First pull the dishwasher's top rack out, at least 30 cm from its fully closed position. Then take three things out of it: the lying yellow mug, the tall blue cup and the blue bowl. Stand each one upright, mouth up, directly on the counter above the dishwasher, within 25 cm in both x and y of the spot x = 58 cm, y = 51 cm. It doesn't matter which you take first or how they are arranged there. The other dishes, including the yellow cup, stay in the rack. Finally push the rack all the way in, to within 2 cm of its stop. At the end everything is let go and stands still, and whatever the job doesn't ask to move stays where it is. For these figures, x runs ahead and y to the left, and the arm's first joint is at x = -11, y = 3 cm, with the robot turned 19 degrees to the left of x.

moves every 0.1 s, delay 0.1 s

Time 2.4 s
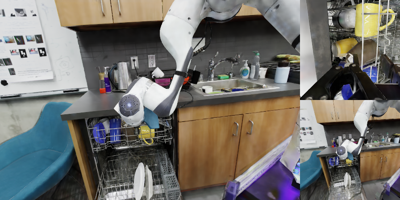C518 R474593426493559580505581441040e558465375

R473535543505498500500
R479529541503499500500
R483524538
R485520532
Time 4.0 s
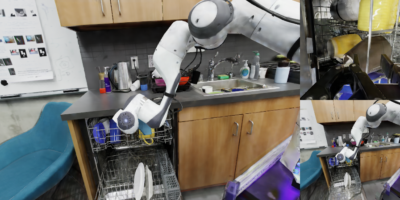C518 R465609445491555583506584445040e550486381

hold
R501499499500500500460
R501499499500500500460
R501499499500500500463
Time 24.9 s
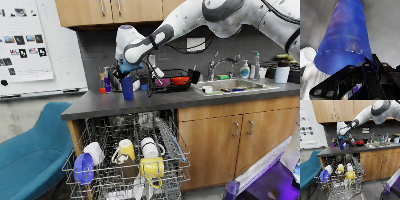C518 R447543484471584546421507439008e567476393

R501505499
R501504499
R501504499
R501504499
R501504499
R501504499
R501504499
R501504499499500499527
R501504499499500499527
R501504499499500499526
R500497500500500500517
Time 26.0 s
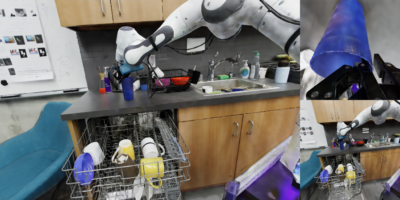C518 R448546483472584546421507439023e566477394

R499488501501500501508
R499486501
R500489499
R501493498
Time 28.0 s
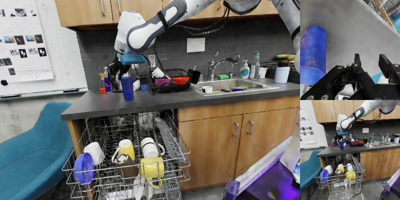C518 R449536448460588527432492427036e579455386

R495535422486482505500
R490540427486482506500
R484546433486482507500
R477552438485482508500
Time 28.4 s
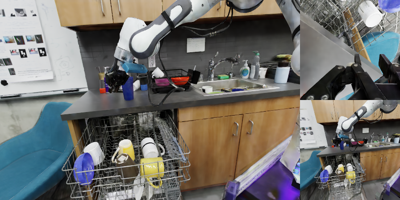C518 R448548424455589508446480418036e582454386

R471557444485483509500
R467560448484484510500
R464561450484484510500
R461561450484484510500
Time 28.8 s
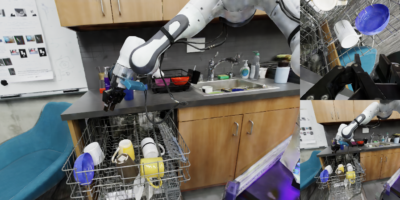C518 R444566406452587489461468414036e579464394

R458560452484485510500
R456559454484485510500
R455555460485487510500
R455551465486488509500
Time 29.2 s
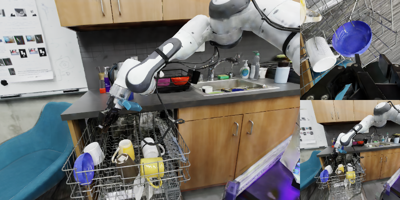C518 R438585389451582470477454414036e573482401

R458543474487490507500
R461537480489492506500
R467527488491494505500
R471521493493495504500
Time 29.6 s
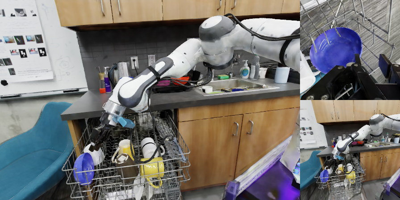C518 R430598378451575457488445417036e566500402

R478512499495497503500
R483506503496498502500
R487502505497499502500
R490500506497499501500
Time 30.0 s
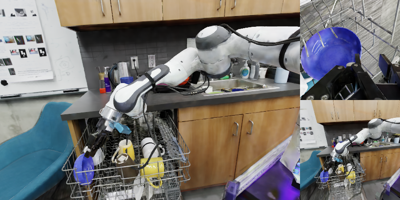C518 R426602376451573453492442419036e563508401

R491500505
R492500504
R492501505
R494501504
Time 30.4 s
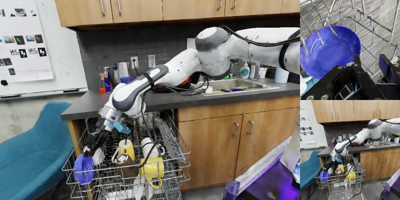C518 R425602376451572451493441420036e563509400

R496501503
R498500502
hold
hold
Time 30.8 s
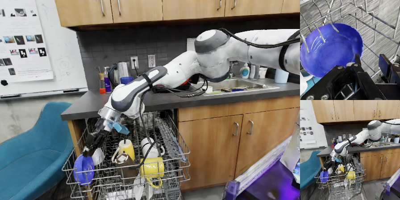C518 R423602377450571450493440421036e562511400

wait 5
R502500500
R502500500
R497507497
R493514494500500501500
R486524489
R480533486
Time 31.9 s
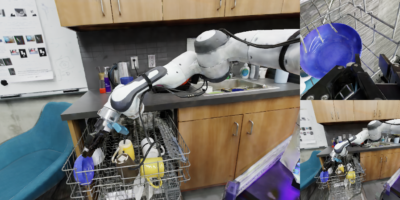C518 R423603376450571450494439421036e561512399

R477536485
R476535486
R478529491e477520472
R482524495e480515475
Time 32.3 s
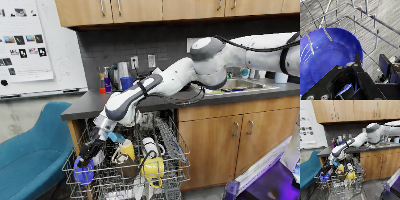C518 R419610370451571449494439421036e557518395

R486516501502501502500
R490510505503501502500
R494508507502502501500
R497508508
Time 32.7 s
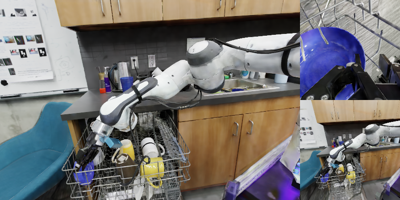C518 R415614367451570449495439421036e552520389

R498508506
R498508505
R497507503
R497505502
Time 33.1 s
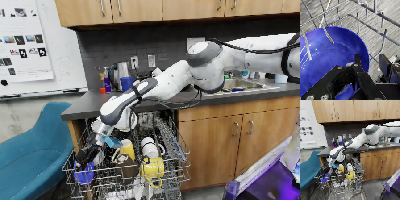C518 R415615369450571449494439421036e552521389

R497502501
R497500501
hold
hold
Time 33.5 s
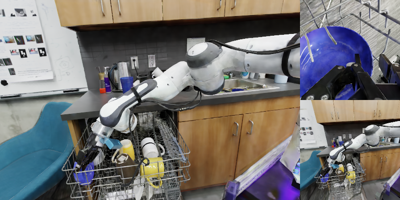C518 R414616369450571450494440421036e552522388

hold
hold
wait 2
R501500500500500500465
R501500500500500500465
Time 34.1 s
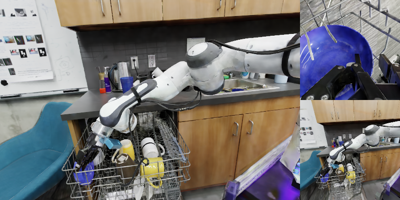C518 R414616369449571451494440420034e552522388

R501500499500500500468
R501500499500499500477
R501500499500499500486
R501499499500499500493
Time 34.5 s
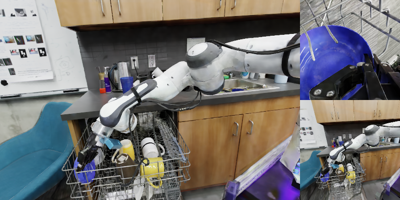C518 R414616370449571451494440420008e552522388

R500498498500500500493
R500498498500500500493
R500498498
R500498498
R500498498
R500498498
R501492499
R502486500
R505474501
R507463503
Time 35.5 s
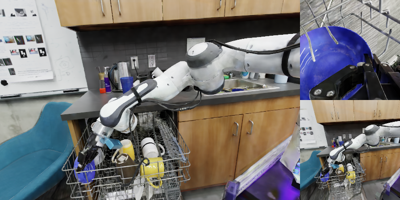C518 R415616369449571451494440420008e552521389

R509448506
R511438507
R514434508e519443519
R516434507e520442517
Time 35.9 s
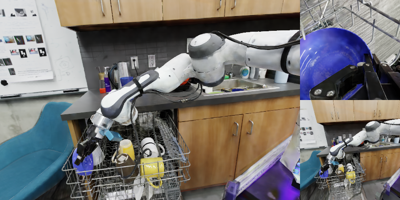C518 R415604371449570451495440420007e555513392

R518444506
R520454505
R520467505499500497494
R518476504499500497494
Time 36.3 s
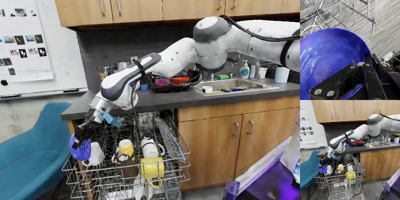C518 R417587372447570451496441420007e558500395

R515486503499501497494
R513493502499501496494
R510496501499501497494
R509496501499501497494
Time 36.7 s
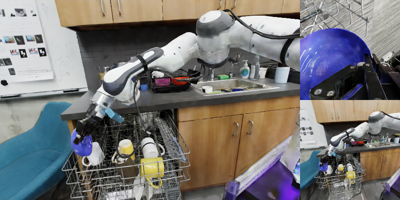C518 R419583373448570451496441420007e561496397

R508496502499501497494
R507496504499501497494
R506496504
R505497502
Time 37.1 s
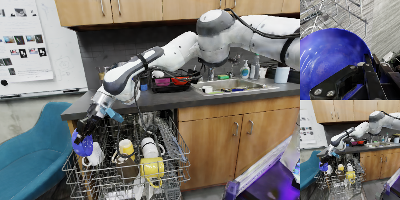C518 R420582373448570451495440420007e561496397

R504499500
R503500498
hold
hold
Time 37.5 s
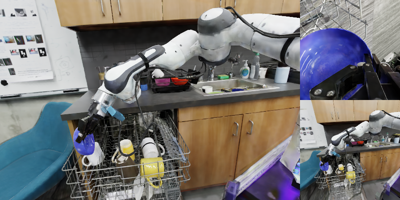C518 R421582373449571451494440420007e562494397

hold
hold
hold
R504496506502498499494
R509491511504496498494
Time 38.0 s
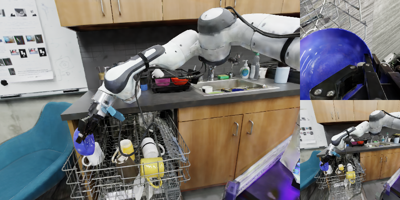C518 R421582373450571451494440420007e562494397

R520483523508492495494
R529476532512488493494
R540468543518484490494
R547464551522480488494
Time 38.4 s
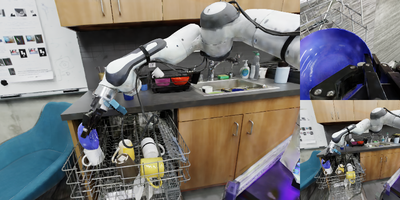C518 R427577378458576451496444417007e565488398

R552461556525478487494
R553460560526477486494
R554462562526477486494
R553464564526477486494
